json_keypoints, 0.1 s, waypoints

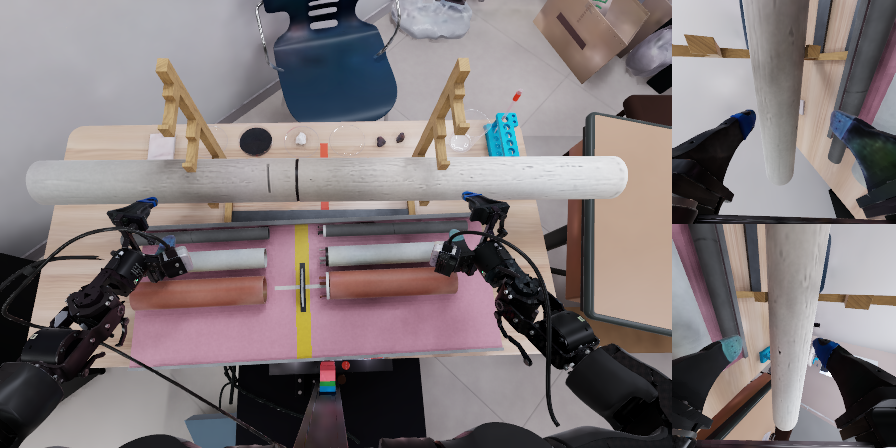R 351 -263 189, 86 18 -48, 49 0 87, 91. L 353 309 187, 86 -18 -47, -48 0 -88, 91. Camera 145 -3 833, 29 -3 -96, -3 -100 2
{"right": {"points": [247.7, -284.4, 247.1, 323.5, -262.7, 141.0, 377.7, -262.5, 237.6]}, "left": {"points": [249.4, 330.8, 243.6, 326.4, 308.6, 138.4, 379.5, 308.6, 236.0]}}

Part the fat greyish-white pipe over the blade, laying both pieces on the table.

{"right": {"points": [273.4, -292.8, 243.3, 352.1, -272.2, 138.9, 404.0, -272.3, 237.6]}, "left": {"points": [274.7, 334.7, 239.4, 354.7, 313.3, 136.3, 405.1, 313.1, 235.6]}}
